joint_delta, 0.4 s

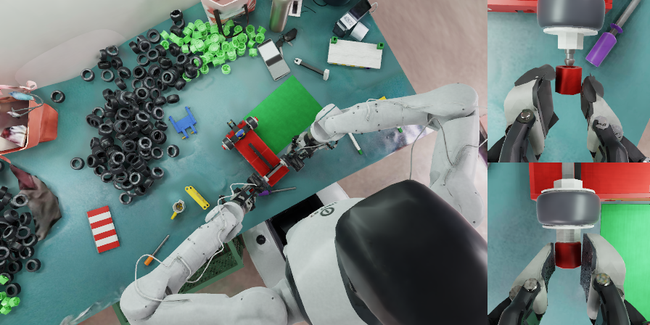R joints -14 -42 -20 -103 -46 -32 25, 280 -75 68, -13 52 -85, 97 24 0, 23. L joints 19 -28 28 -120 44 1 -24, 229 139 69, 13 -48 -87, -96 -27 1, 22. Camera 296 130 1265, 4 -2 -100, -48 -88 0

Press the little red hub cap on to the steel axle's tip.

R500500500500500500500477 L501490497500495506494478
